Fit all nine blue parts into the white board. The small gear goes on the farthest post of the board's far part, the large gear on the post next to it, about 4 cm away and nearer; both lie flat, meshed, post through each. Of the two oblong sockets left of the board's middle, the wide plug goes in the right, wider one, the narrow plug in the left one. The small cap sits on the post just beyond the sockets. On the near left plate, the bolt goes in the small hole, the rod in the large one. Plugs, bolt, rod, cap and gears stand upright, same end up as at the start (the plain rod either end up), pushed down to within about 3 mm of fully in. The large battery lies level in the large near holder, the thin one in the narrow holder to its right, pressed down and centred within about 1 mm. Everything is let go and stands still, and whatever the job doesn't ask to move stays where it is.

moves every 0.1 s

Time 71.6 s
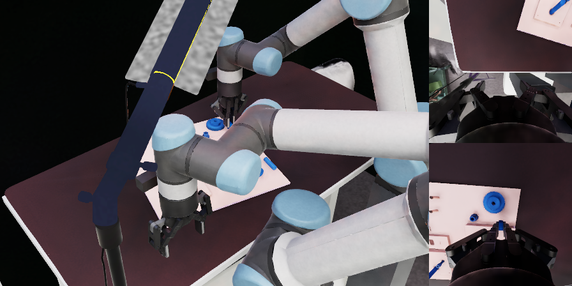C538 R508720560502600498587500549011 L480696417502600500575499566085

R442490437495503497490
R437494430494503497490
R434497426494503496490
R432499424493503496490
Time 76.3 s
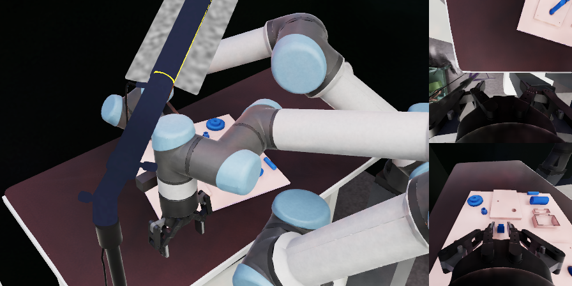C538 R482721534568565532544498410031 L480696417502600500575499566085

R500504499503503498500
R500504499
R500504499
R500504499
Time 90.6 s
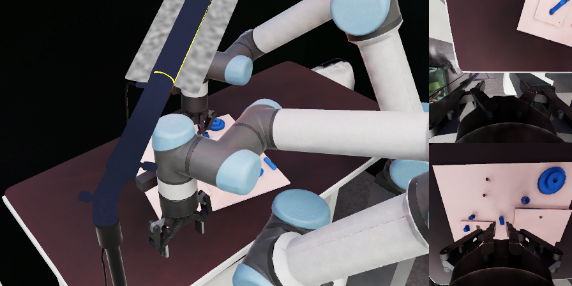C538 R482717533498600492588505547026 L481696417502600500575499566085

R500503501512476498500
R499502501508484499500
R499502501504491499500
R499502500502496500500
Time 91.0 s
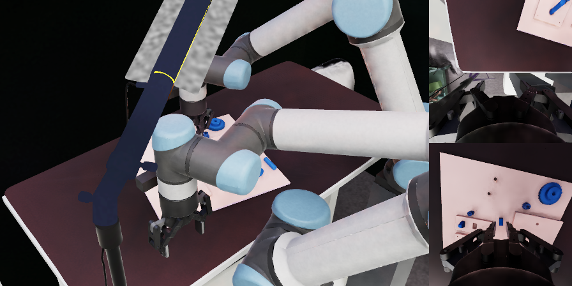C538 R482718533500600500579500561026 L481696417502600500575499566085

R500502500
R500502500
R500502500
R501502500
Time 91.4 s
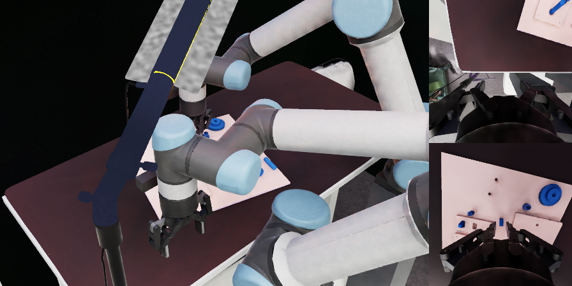C538 R482718534500600501579500562026 L481696417502600500575499566085

R501502500
hold
hold
hold
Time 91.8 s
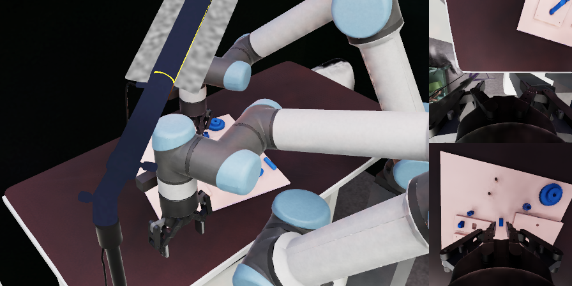C538 R482718534500600501579499562026 L481696417502600500575499566085

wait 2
R500504500
R501509501
R501514501
R501519501
R500517501
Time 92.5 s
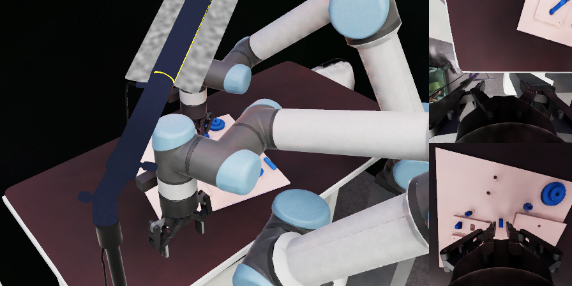C538 R482720534500600501579499562026 L481696417502600500575499566085

R500514501
R499509501
R499505501
R499503501
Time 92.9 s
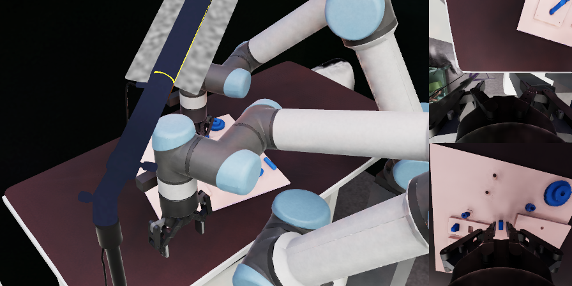C538 R482724534500600501579499562026 L481696417502600500575499566085

R500501501
hold
hold
hold
R500500500500500500474
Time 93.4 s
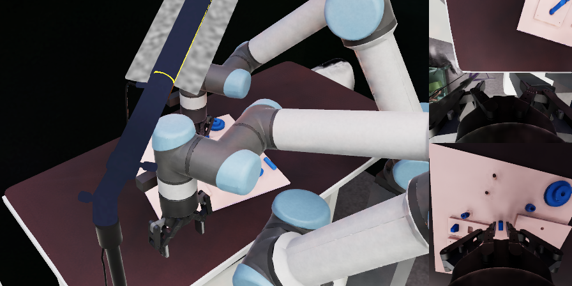C538 R482724534500600501579499562026 L481696417502600500575499566085

R499500499500500500474
R499500499500500500474
hold
R499500499500500500488
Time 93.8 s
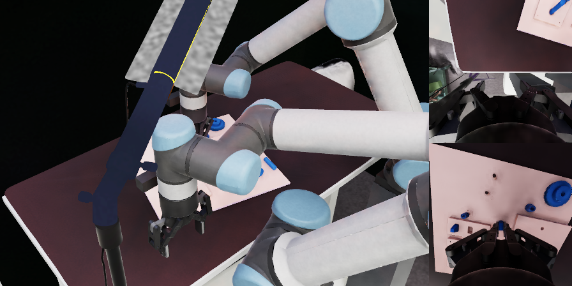C538 R482724534500600501579499562011 L481696417502600500575499566085

R499499499500500500489
R499499499500500500489
R497491497499501499490
R495483494498502499490
R484479481495507497490
R474476469492511495490
R466481460490515494490
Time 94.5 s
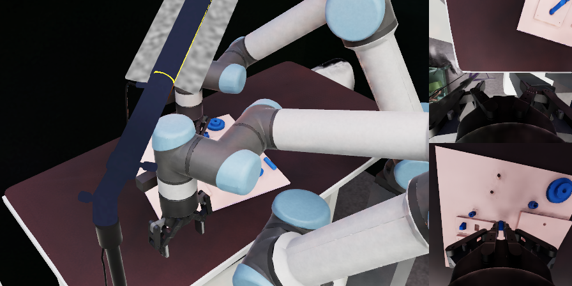C538 R479720530503600497582500558011 L481696417502600500575499566085

R461488454489517493490
R465498458490515494490
R470506464491513494490
R479507475494509496490
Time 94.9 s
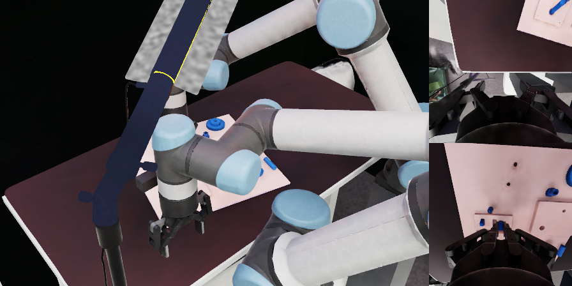C538 R471719520507599488588500547011 L481696417502600500575499566085

R487507484496505497490
R493505491498503499490
R497503496
R499501498
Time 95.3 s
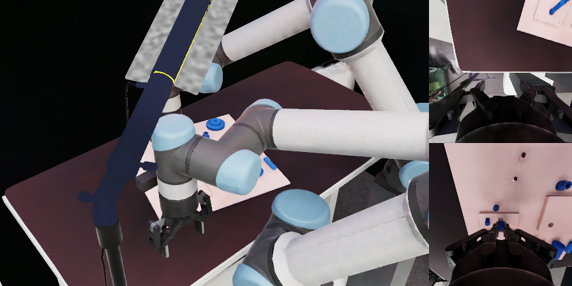C538 R468721517508599485590500544011 L481696417502600500575499566085

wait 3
R500501500
R500503500
R501504500
R501505500
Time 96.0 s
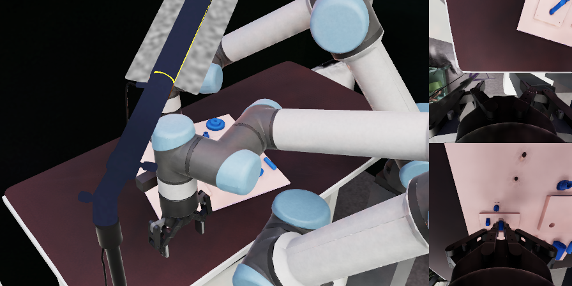C538 R468721517507599485590500544011 L481696417502600500575499566085

R501505500
R501506500
R500505501
R500505501
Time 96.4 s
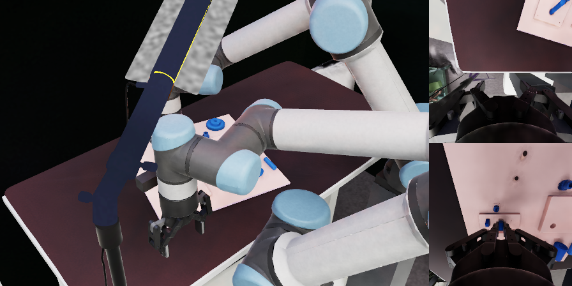C538 R468722517507599485590500544011 L481696417502600500575499566085

R500505501501500500490
R500505501503500501490
R500504501503500501490
R500503501
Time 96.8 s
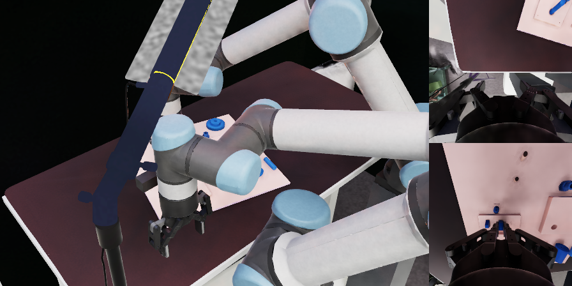C538 R468723517507599487590500544011 L481696417502600500575499566085

R501502500
hold
hold
hold
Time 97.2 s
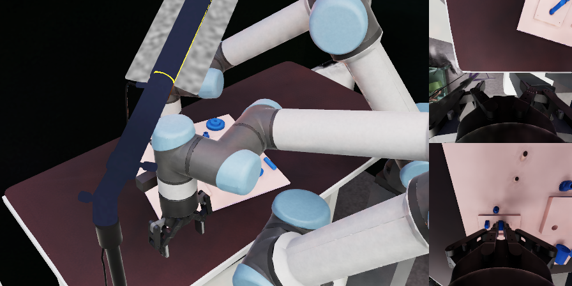C538 R468723517506599488590500544011 L481696417502600500575499566085

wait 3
R500499500502500501490
R500499500505500502490
R500500499508500504490
R500501499510500505490
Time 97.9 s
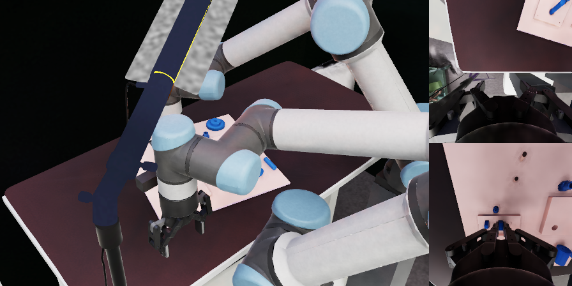C538 R468724517505599491590499544011 L481696417502600500575499566085

R500501499510500505490
R500501499509500505490
R500500499507500504514
R500500500504500502509
